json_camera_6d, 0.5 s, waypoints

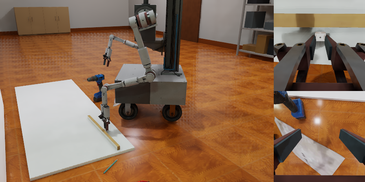R -339 -274 2620, -22 96 20, -52 -29 80, 78. L -238 287 1871, 0 94 35, -53 -29 80, 19. Base. Camera 960, 0 -94 -34
{"right": {"position": [-0.339, -0.274, 2.620], "rotation": [-0.824, -0.070, -0.563, -0.523, -0.287, 0.802], "gripper": 0.078}, "left": {"position": [-0.238, 0.287, 1.871], "rotation": [-0.849, 0.189, -0.494, -0.529, -0.295, 0.796], "gripper": 0.019}, "base": [0.000, 0.000, 0.000]}

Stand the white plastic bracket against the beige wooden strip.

{"right": {"position": [-0.338, -0.274, 2.620], "rotation": [-0.824, -0.070, -0.562, -0.523, -0.287, 0.802], "gripper": 0.078}, "left": {"position": [-0.247, 0.294, 1.871], "rotation": [-0.849, 0.189, -0.493, -0.528, -0.295, 0.797], "gripper": 0.000}, "base": [0.000, 0.000, 0.000]}
